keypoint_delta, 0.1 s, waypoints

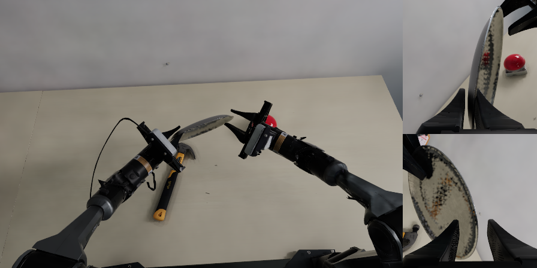R 83 674 418, -81 11 58, 39 -62 67, 34. L -67 699 391, 58 21 79, 65 47 -60, 9. Camera 956, 0 88 48, 100 0 0

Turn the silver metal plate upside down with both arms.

R510500495502498503498502497 L502498499497493504509502493
